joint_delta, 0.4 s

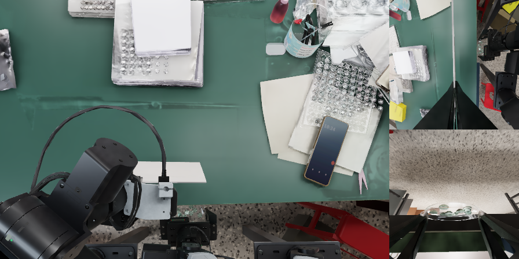R joints 86 108 43 -22 32 -96, 109 18 -42, 53 1 -85, -2 100 1, 92. L joints -38 65 76 -78 1 56, 180 106 239, 29 -26 -92, -95 3 -31, 1. Camera 144 2 797, 23 0 -97, -1 -100 0

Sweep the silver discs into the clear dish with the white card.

R500500499500500500495 L518525523522500526499
